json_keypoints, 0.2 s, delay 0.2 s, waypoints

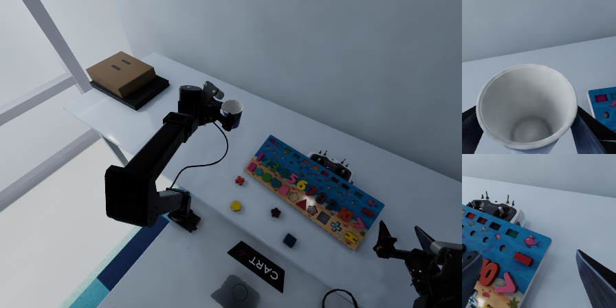R 266 -266 148, 86 43 -27, 44 -90 -3, 88. L 345 322 187, 88 -30 -36, -32 -95 2, 70. Camera -124 14 714, 49 32 -81, 56 -83 1
{"right": {"points": [162.3, -317.6, 180.5, 242.1, -217.5, 149.9, 289.4, -314.4, 146.5]}, "left": {"points": [239.0, 358.7, 230.4, 330.3, 279.5, 187.6, 358.9, 364.9, 185.5]}}

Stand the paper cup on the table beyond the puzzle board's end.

{"right": {"points": [203.8, -299.6, 208.2, 245.8, -179.3, 175.8, 322.8, -254.7, 174.7]}, "left": {"points": [274.3, 279.8, 238.5, 331.4, 174.0, 196.1, 387.1, 239.7, 194.6]}}
